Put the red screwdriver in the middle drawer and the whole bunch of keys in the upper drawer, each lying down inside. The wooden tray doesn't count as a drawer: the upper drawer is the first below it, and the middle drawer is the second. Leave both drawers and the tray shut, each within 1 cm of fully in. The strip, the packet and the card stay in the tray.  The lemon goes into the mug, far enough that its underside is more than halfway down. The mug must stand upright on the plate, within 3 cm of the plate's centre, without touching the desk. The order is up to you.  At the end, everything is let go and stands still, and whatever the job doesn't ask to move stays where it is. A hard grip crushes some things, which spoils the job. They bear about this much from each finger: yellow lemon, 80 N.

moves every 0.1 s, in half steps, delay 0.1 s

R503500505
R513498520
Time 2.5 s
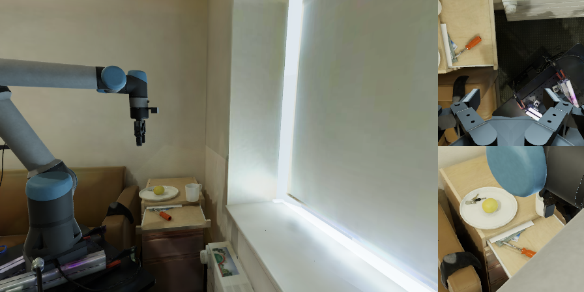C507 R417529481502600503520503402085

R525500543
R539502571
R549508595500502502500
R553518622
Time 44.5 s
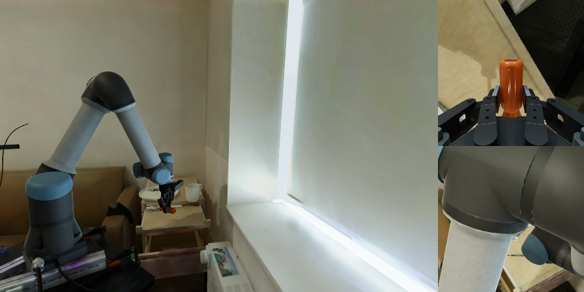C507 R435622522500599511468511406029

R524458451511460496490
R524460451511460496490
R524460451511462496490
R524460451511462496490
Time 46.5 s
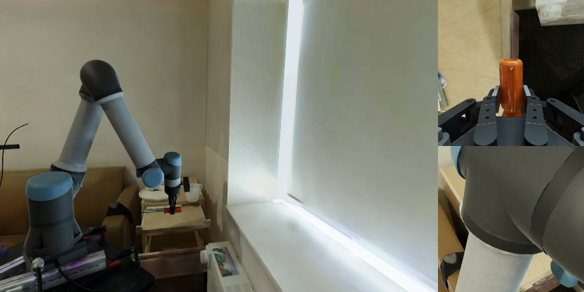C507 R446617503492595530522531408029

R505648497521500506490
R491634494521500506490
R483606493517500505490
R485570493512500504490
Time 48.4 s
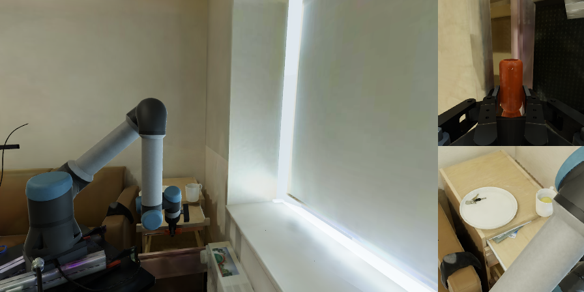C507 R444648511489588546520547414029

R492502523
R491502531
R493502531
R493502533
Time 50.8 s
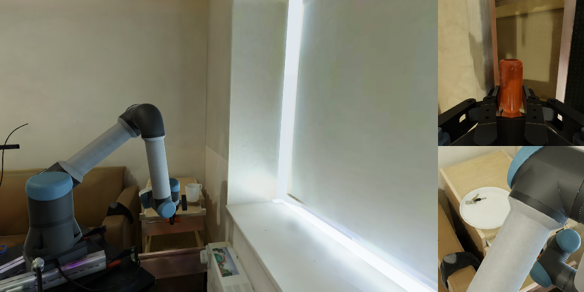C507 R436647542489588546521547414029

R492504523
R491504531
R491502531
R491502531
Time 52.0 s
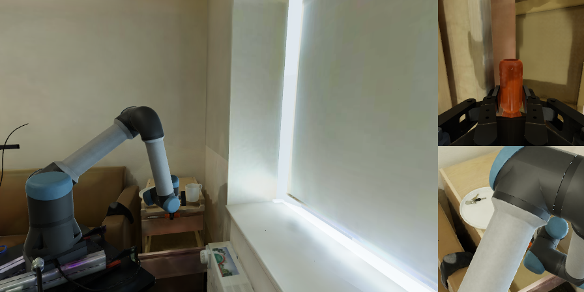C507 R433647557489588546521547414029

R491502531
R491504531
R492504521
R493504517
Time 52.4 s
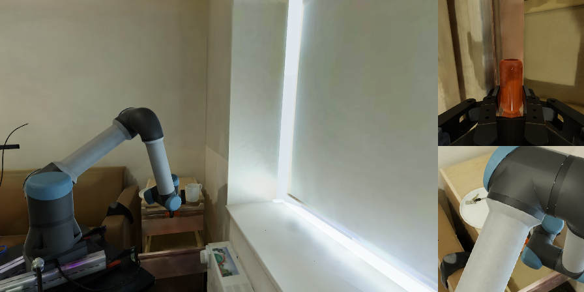C507 R431647563489588546521547414029

R493502515
R501486496
R507470473
R515454456488500496490
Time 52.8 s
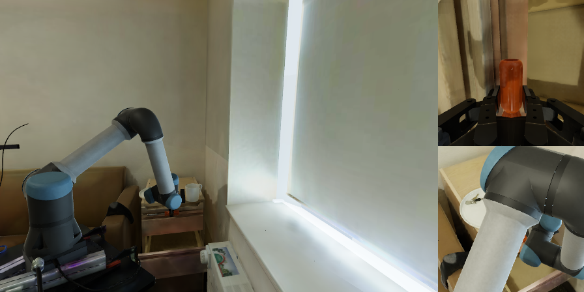C507 R431646564489588546521547414029

R521448457479500494490
R528444456467500491490
R528442456463500490490
R528442456461500490490
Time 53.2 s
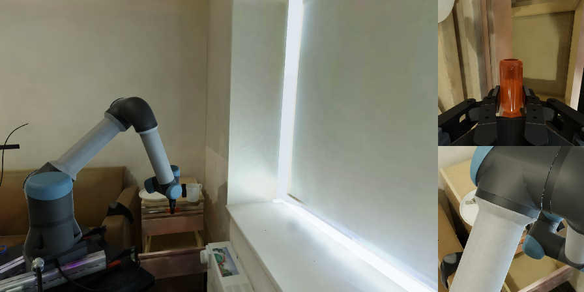C507 R434639556491593535521536409029

R528440456461500490490
R530438456463498490490
R530436456463498490490
R520458475477500492490
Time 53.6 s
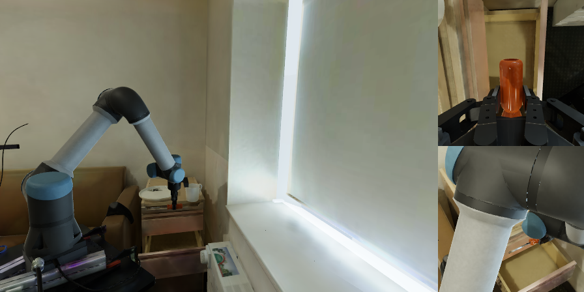C507 R439628547497600507524508403029

R510480491490500496490
R501496504
R500496502
R502496502
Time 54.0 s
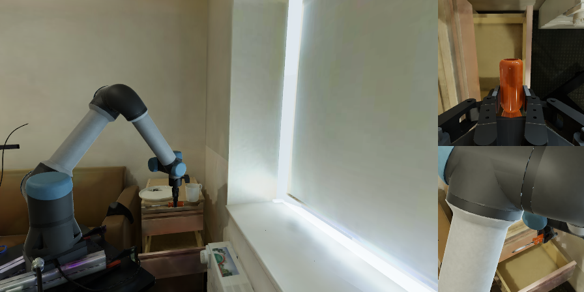C507 R441624544499600500524500403029

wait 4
R503510505
R512540516
R521584530
R526632541
R525672543
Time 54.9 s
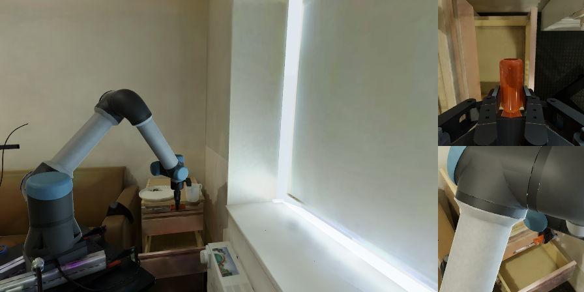C507 R444633548500600500524500403029

R520702538
R510718526
R498722514
R486712502
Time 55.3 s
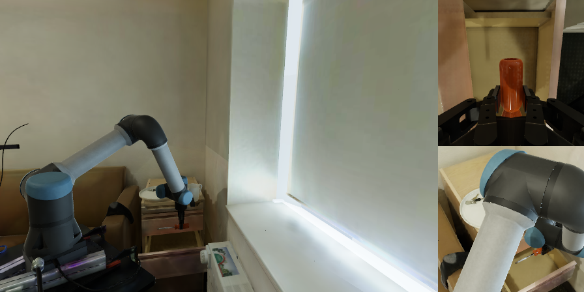C507 R448668555500600501524501403029

R479690491
R478650486
R482598487
R489546492
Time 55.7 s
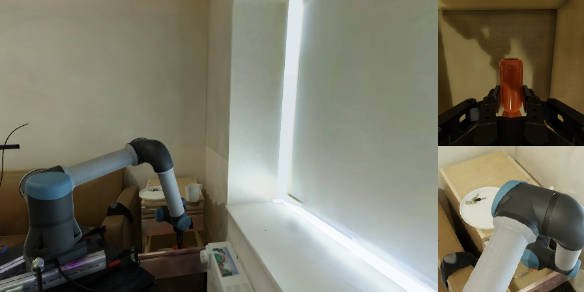C507 R445699554500600500524500403029

R493516493
R497508495
R497508495
R496506497
R497506495
R497504495
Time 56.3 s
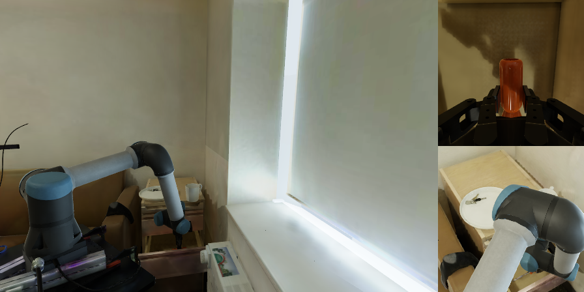C507 R444703554500600500524500403029

R499504496
hold
hold
hold
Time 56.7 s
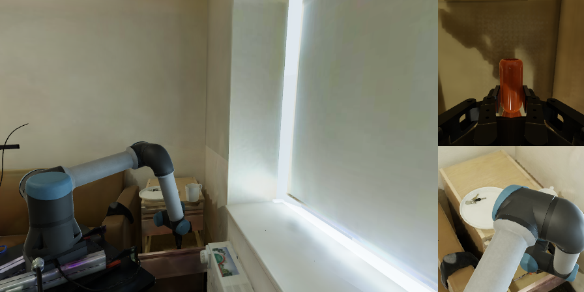C507 R444703553500600500524500403029

hold
R500512500
R500524500
R500534500
R500534500
R500532500
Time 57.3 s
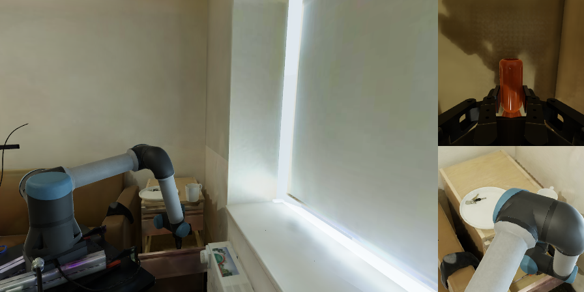C507 R444708553500600500524500403029

R500532502
R502532502
R502528502
R500520500
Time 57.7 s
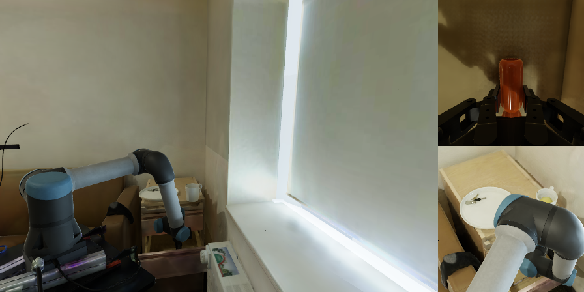C507 R444713553500600500524500403029

R500514500
R500506502500500500514
R502502502500500500510
R502500502500500500510
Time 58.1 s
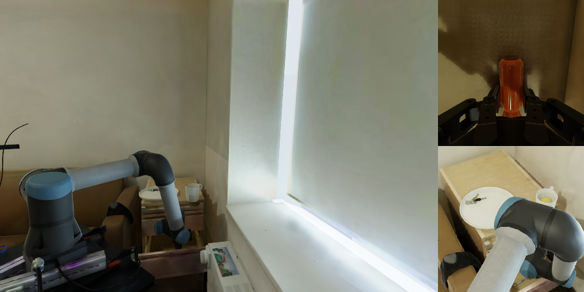C507 R444716553499600500524500403031

R502498502500500498505
hold
hold
hold
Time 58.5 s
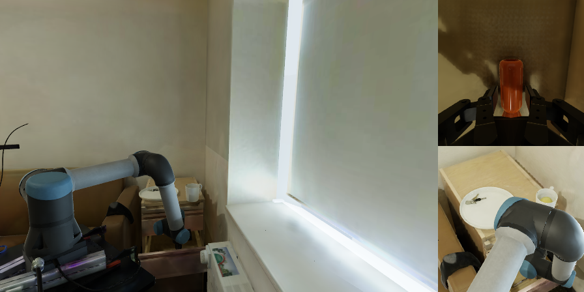C507 R444716553500600500524500403039

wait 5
R500474500
R500448500
R502410502
R502390502
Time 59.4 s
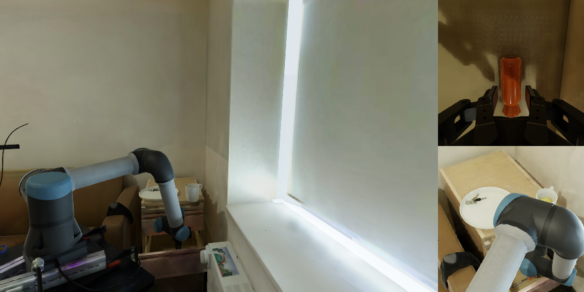C507 R444710553500600500524500403039

R502376502
R502374502
R501380484506496503500
R498384465511492506500
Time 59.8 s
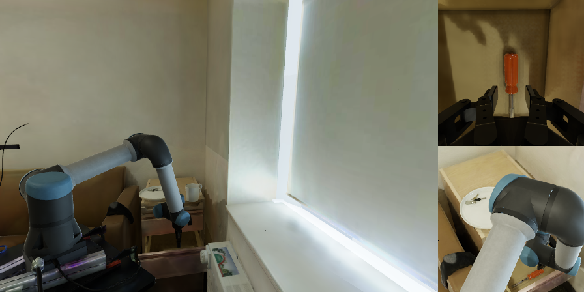C507 R444689553500600500524500403039

R494398438521486509500
R494406426525484508500
R494414416529482511500
R496412416529482511500
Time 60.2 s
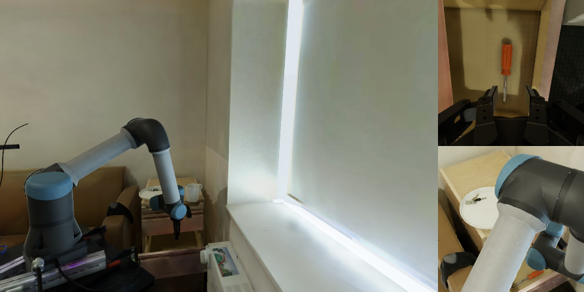C507 R442673544495599510531511406039

R494412416529482511500
R494412416529482509500
R494414414529482511500
R496414414529482511500
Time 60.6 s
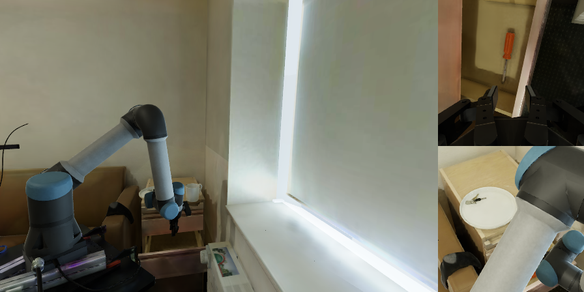C507 R440655526484594529541533415039

R499444445517488507500
R500476478508496501500
hold
hold
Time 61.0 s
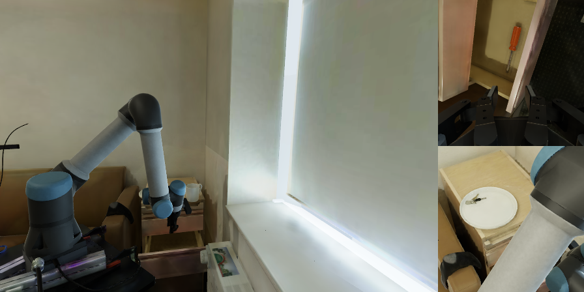C507 R440646517479590537545543421039

hold
hold
R502512498500498502500
R502548498505490509500
R499600494510482516500
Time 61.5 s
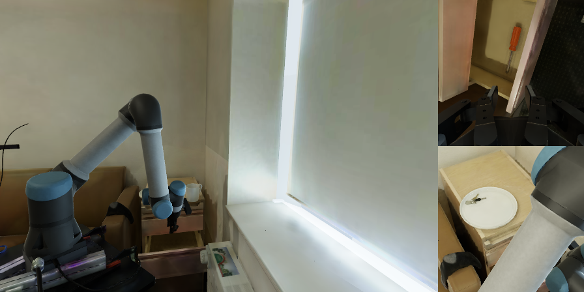C507 R440648517478590537545543422039

R490648488518476523500
R479676480524476526500
R463688476530476527500
R450682473535480524500
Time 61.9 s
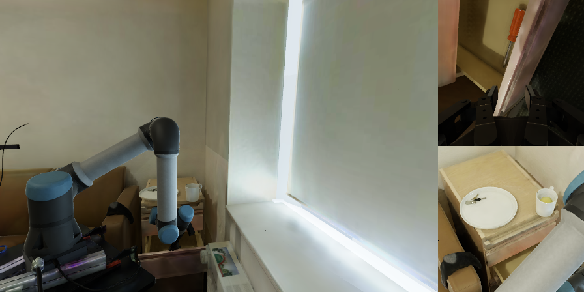C507 R438669516462583542548556433039

R441662474533486520500
R445628477528492515500
R460582483519496509500
R479538492510498504500
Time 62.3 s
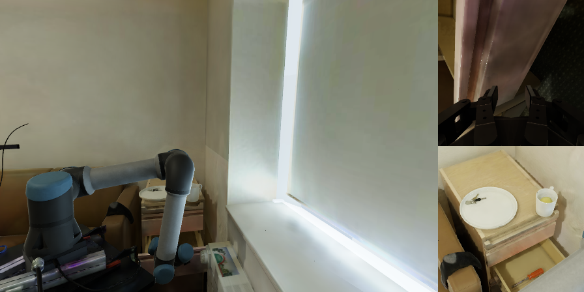C507 R428701511447566553546575452039

R492510499
hold
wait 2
R496502512
R494500523
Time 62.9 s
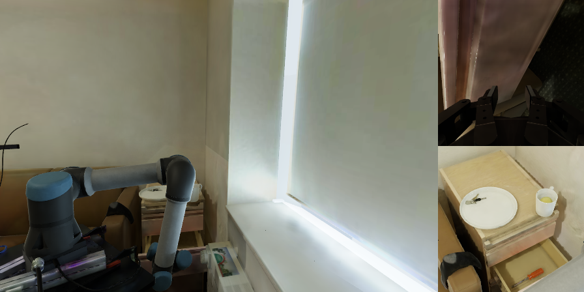C507 R427704510446564555545577455039

R491500531
R491500531
R491502531
R491502533
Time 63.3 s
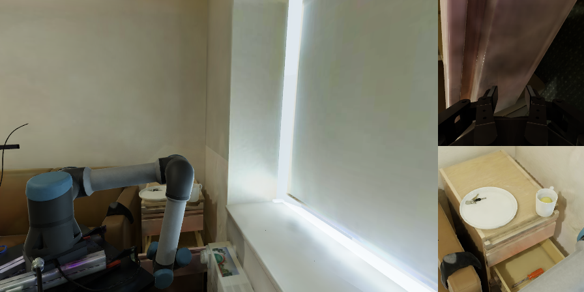C507 R425704516446564555545577454039

R491502531
R491500531
R491500531
R491500533
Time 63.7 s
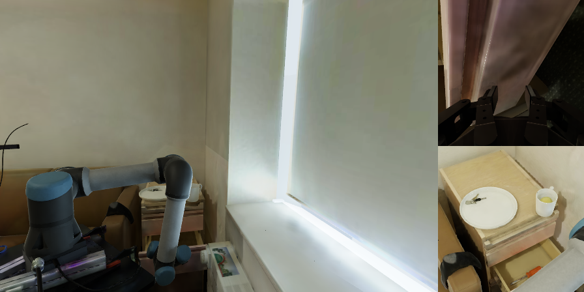C507 R424704521446564555545577454039

R490500535
R490500535
R491500533
R491502531
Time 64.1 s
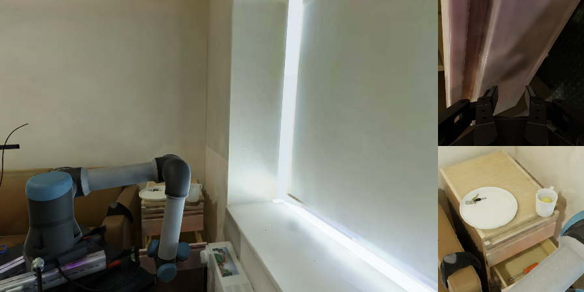C507 R423704527446564555545577454039

R491502533
R491500533
R491500533
R491500533
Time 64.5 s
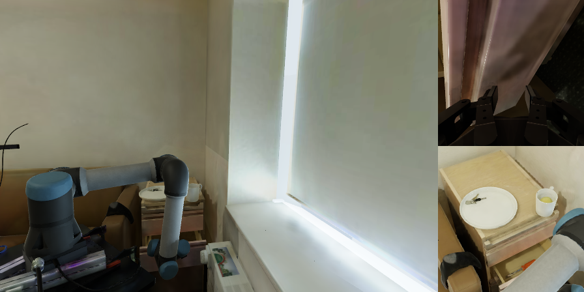C507 R421704533446564555545577454039

R490500535
R491500533
R491500531
R491500531
